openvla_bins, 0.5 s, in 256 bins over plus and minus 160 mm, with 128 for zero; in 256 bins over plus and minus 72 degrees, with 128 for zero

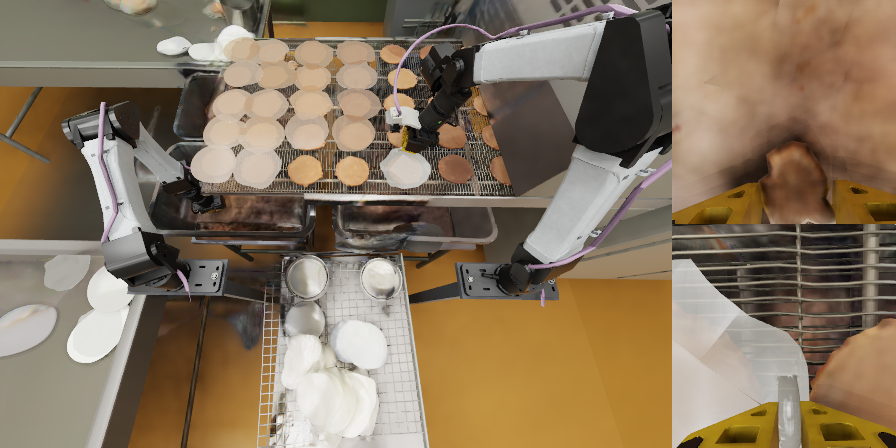R 190 -210 644, -33 35 88, 1 -93 38, 8. L -472 -65 943, 0 24 97, 96 -28 7, 31. Camera 926, 0 -36 -93

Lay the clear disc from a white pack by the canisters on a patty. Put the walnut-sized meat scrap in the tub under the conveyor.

128 128 126 128 128 128 76 128 127 127 128 128 128 128
